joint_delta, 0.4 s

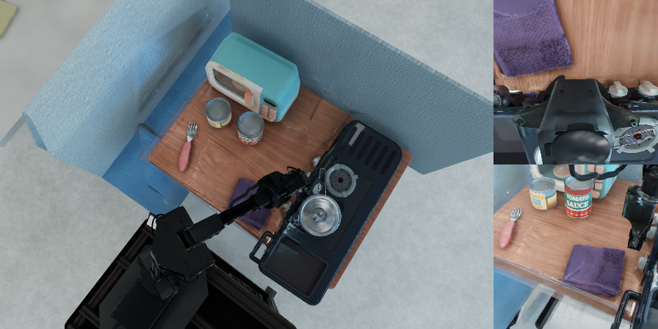R joints -22 17 13 4 57 -116, 319 -124 54, 1 0 -100, 100 2 1, 26. Camera 181 -106 911, 16 12 -98, 58 -81 0

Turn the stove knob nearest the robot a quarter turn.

R507521506499477506499
